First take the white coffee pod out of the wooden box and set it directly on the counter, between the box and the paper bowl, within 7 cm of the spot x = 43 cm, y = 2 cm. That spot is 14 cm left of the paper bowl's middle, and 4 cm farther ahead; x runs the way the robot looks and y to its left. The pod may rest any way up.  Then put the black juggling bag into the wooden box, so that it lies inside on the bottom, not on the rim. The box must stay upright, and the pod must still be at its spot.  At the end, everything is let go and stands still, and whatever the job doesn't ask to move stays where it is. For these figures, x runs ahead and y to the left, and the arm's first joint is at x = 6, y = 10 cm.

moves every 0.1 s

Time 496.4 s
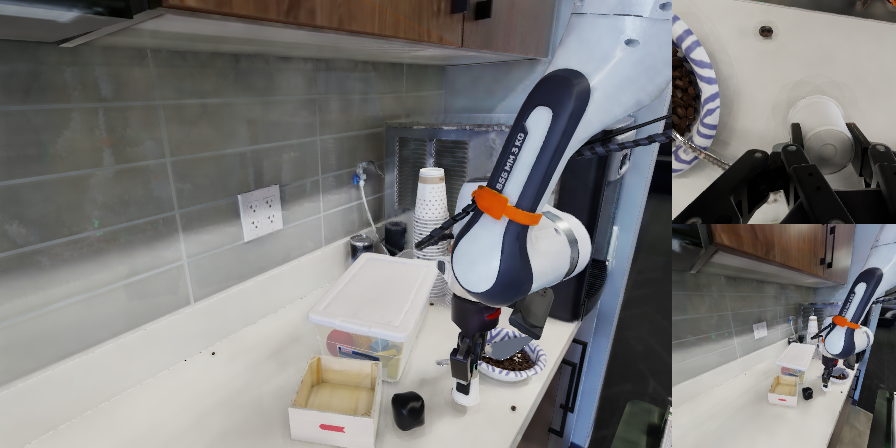C519 R555621385498600499444499417033e591461334

R494517506
R493514506
R493514507
R493514508
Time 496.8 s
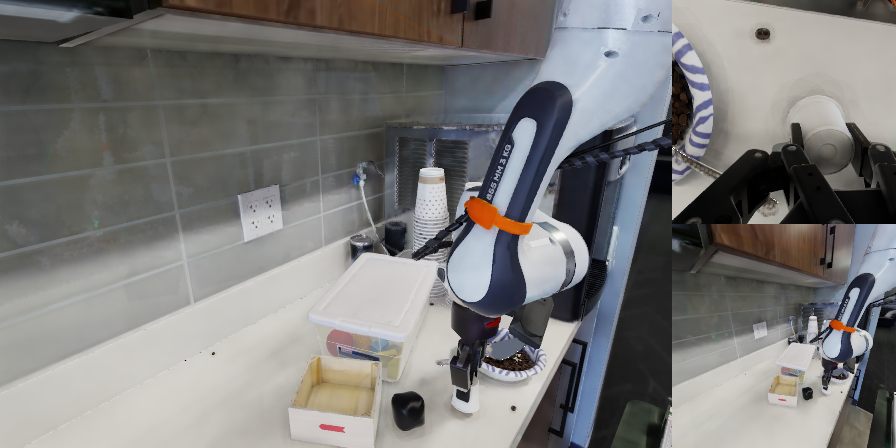C519 R555624384498600499444499417033e588462337

R494513508
R495511509
R495509509
R496507509
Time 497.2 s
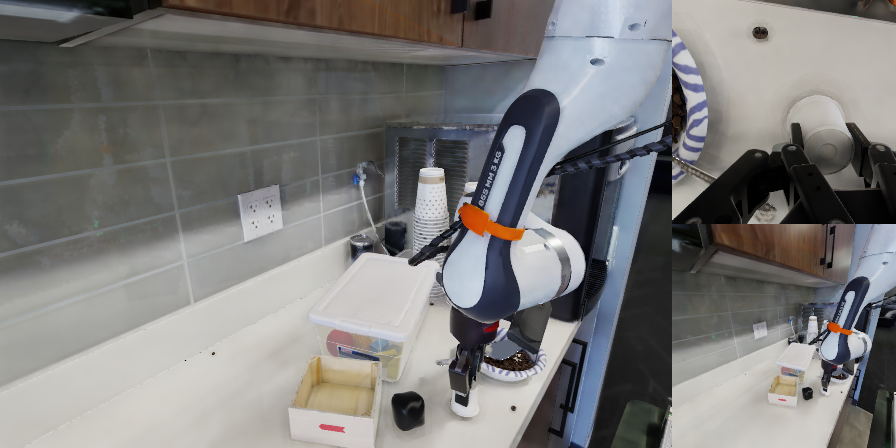C519 R554625384499600499444499417033e586463338

R496506509
R496505509
R496505508
R497504505
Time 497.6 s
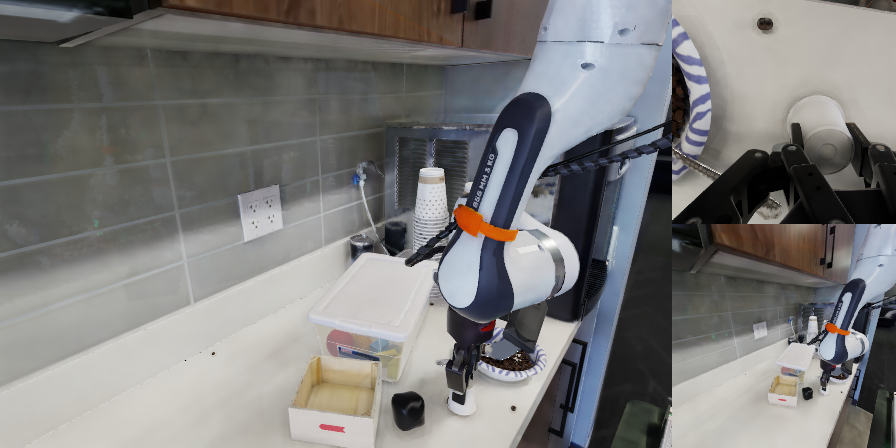C519 R553626386499600500444499417033e585464339

R499503503
hold
hold
R501500498
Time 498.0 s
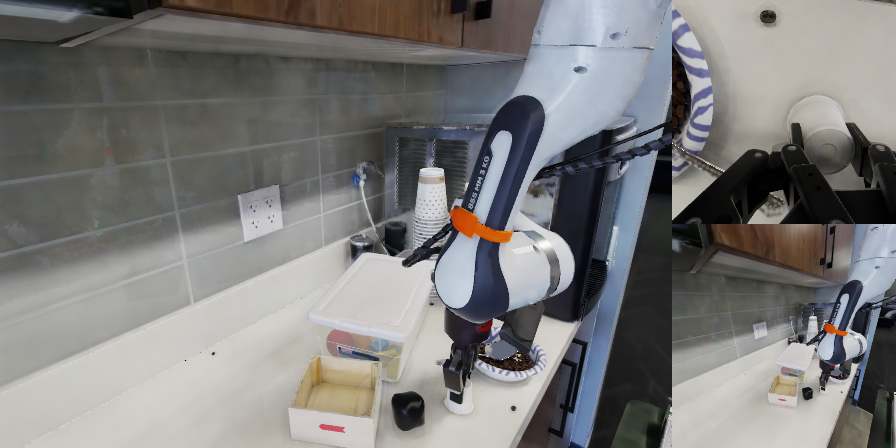C519 R553627387499600500444499417033e584464340

R501500498
R501500498
R501500498
R501500498
R501500498
R501500498
R501500498
R501500498
R501500498
R501500498
R501500498
R501500498
R501500498
R501500498
R501500498499500499526
R501500498499500499526
R501500498499500499526
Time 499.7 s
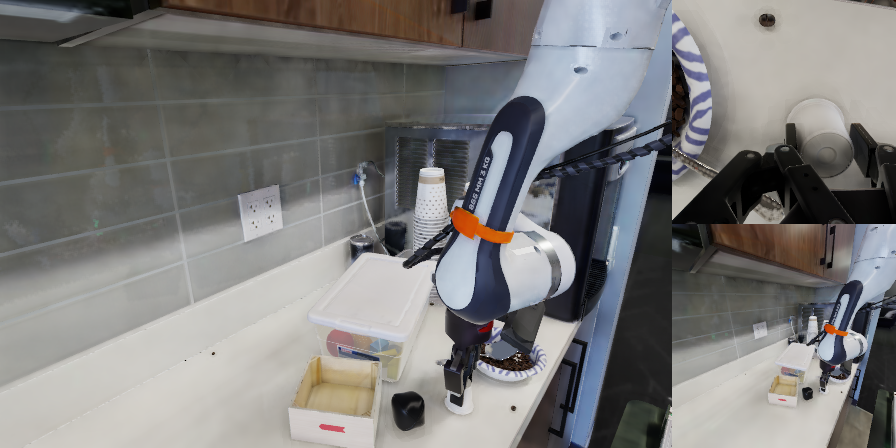C519 R554627386499600500444499417045e584464340

R500499500500500500518
R498498502500501500510
R497497503
R497497503
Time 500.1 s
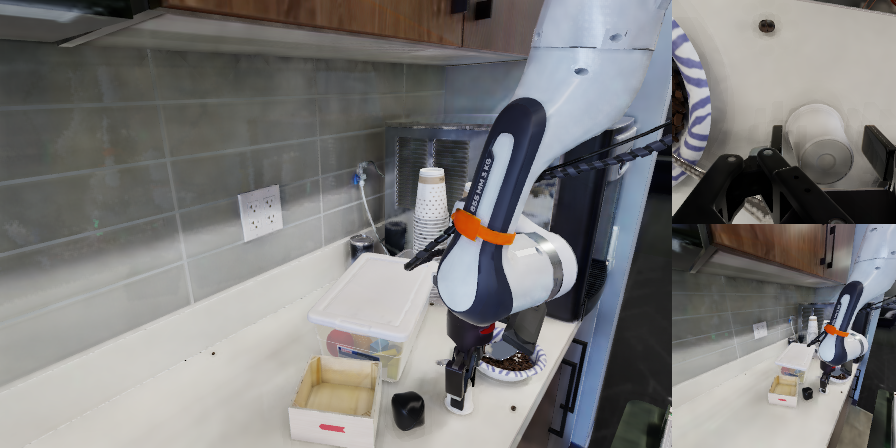C519 R554627386500600499444499417059e584465341

R497497502
R497497502
R497498501
R498498501
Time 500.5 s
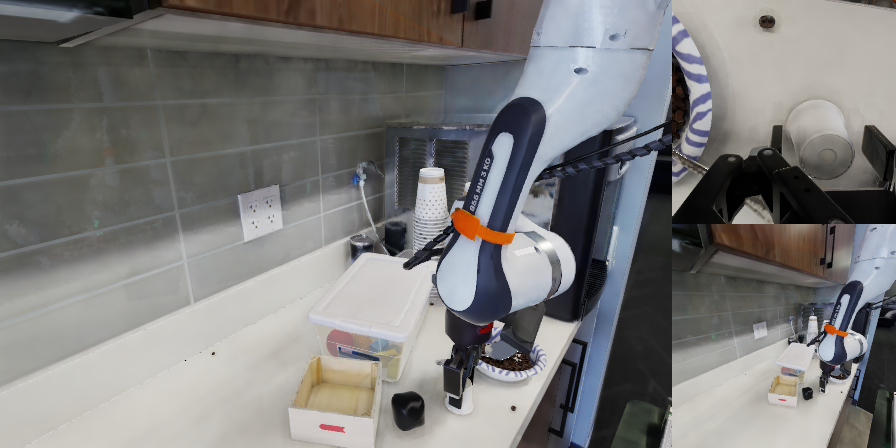C519 R553627386500600500444500417059e584465340

R499498500
hold
R500485499
R500472499
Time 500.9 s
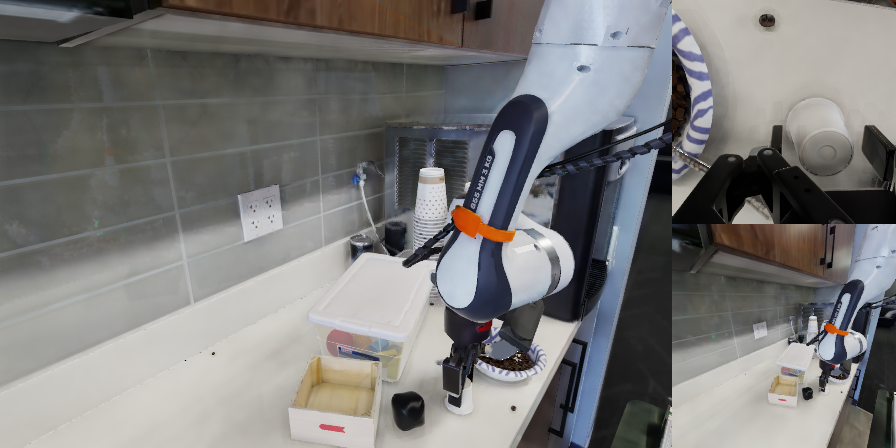C519 R553626386500600499444499417059e586464339

R492455497501500502506
R484442493501500505506
R472453486502500507514
R466468481502500508510
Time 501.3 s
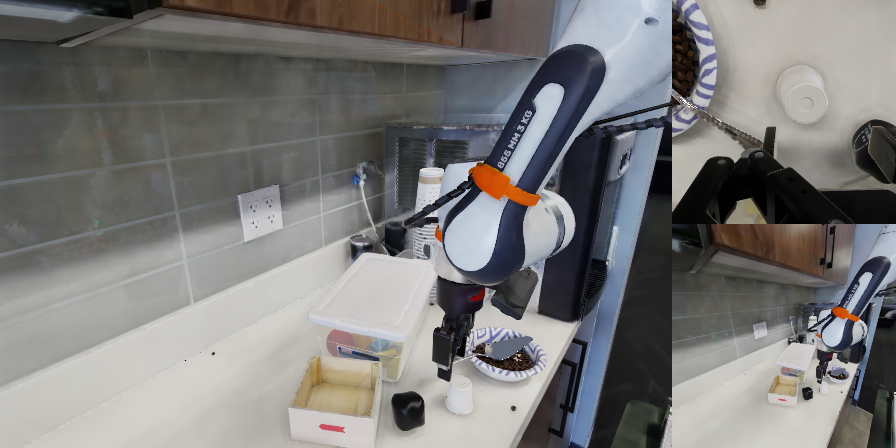C519 R547612387497600500444498417072e596460330

R472486480502500506507
R475498480500500505500
R477503484500501504500
R479504488501501504500
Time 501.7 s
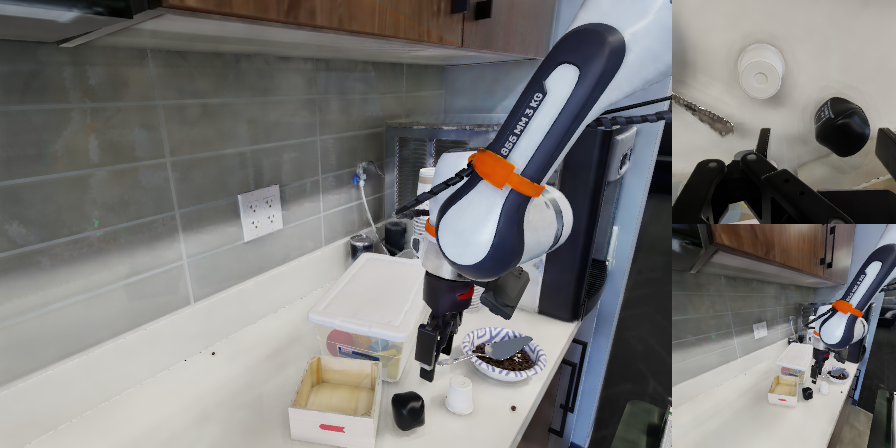C519 R540609381492600500444496417075e599459326

R480504492502500503500
R482505496502500503500
R484505497502501503500
R486506499502501503500
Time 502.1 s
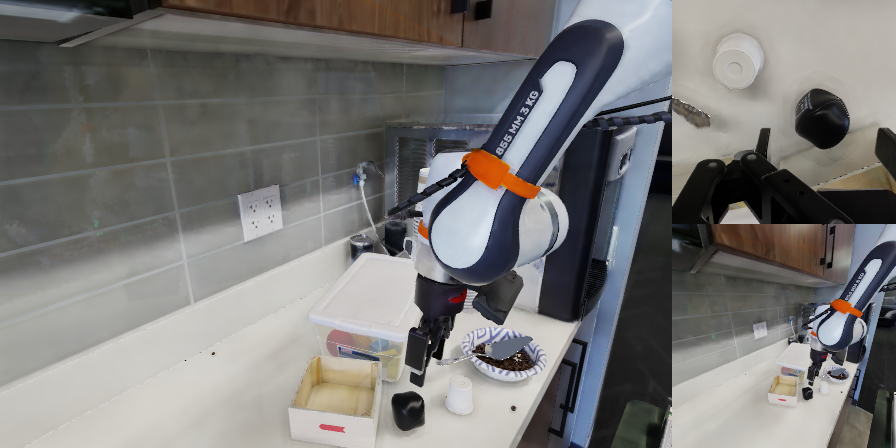C519 R535609378490600500444494417075e598459326

R486506500503501503500
R486506501503500502500
R487507501502500502500
R488507501
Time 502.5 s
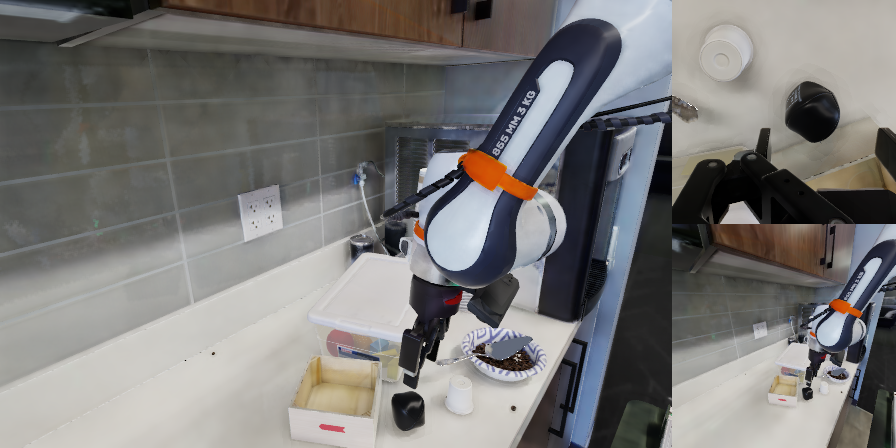C519 R533609377489599500444494417075e597459325

R490507502
R493507504
R494507505
R495507505
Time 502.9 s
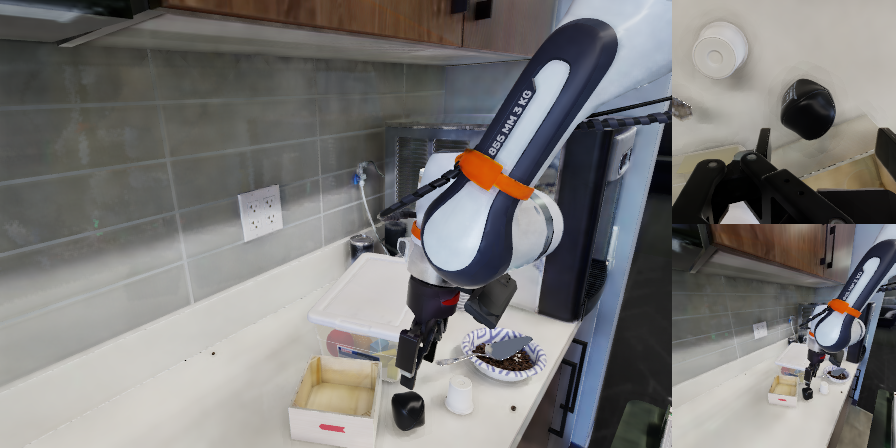C519 R532609377488599500444494418075e597459326

R495507505
R496507504
R498506503
R500503503
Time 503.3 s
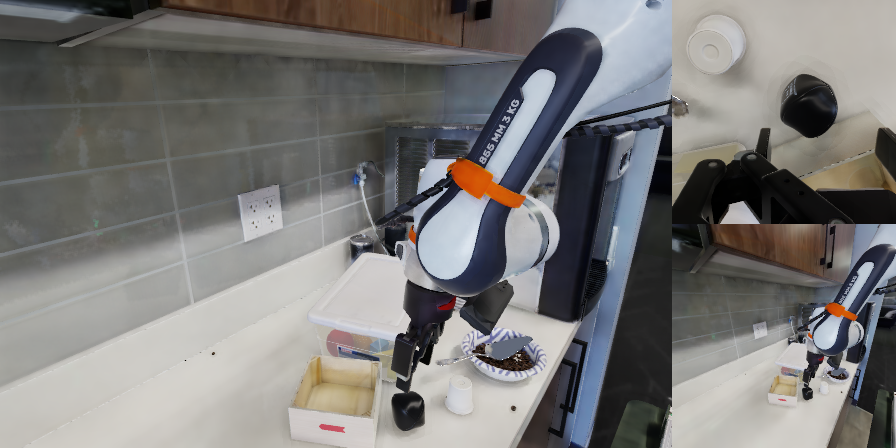C519 R530610377488599502443494418075e594459327

R501501502
R501499502
R501498501
R502498500
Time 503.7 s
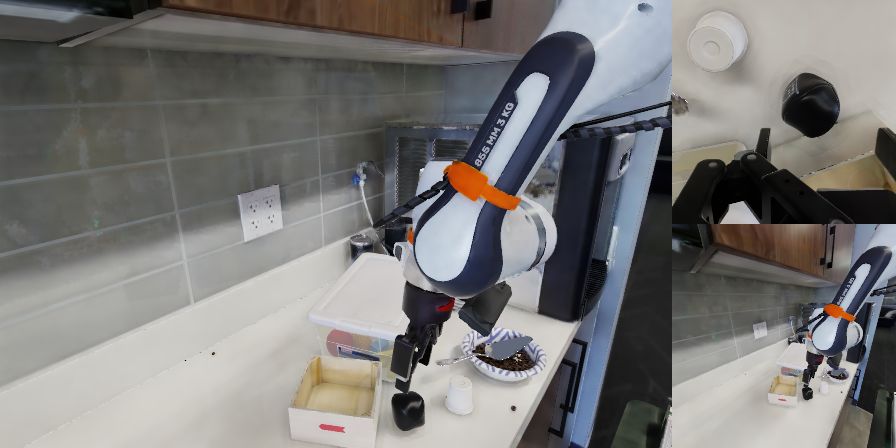C519 R530611378488599502444495417075e593460327

R502498500
R502498500
R502498500
R501498499
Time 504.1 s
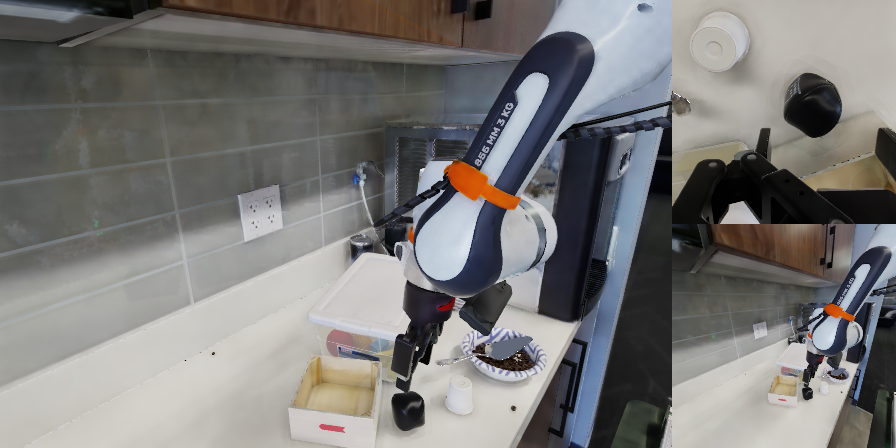C519 R531611378488599502444495417075e593460327

R501498499
R500498498
R500498498
R501498498
R501499498
R502500498
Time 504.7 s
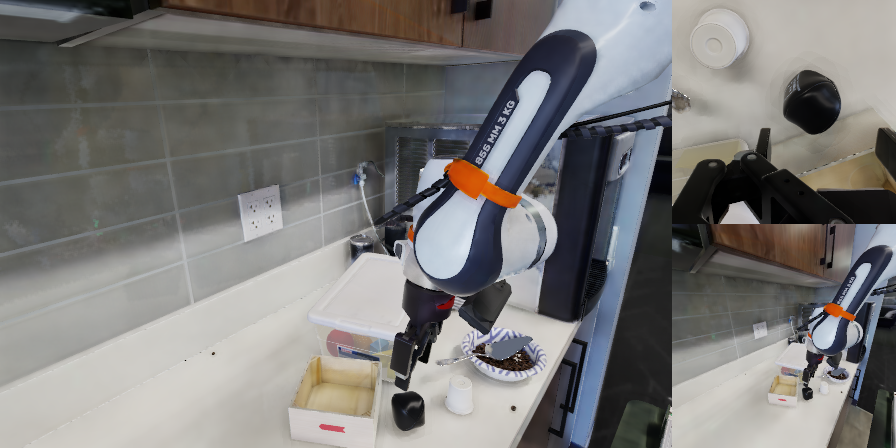C519 R530610378487599502444495417075e593460327

R502500498
R502501498
R502500498
hold
hold
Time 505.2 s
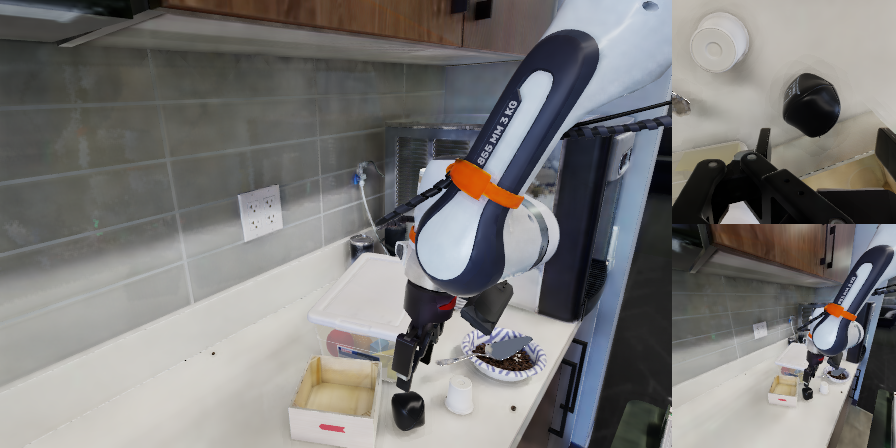C519 R531610378487599502444495417075e594460327

hold
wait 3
R498513500
R496525499
R496525500
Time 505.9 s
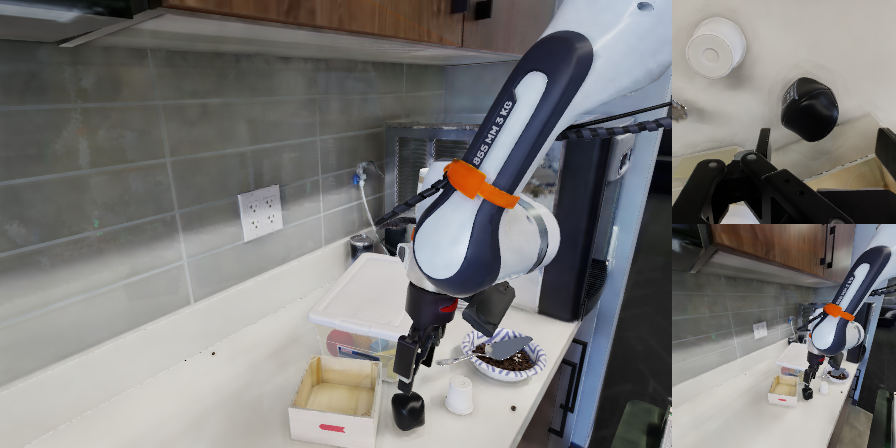C519 R531612377487599500443493418075e592460328

R494532502
R492534505
R490530507503499500500
R490529509503499499500
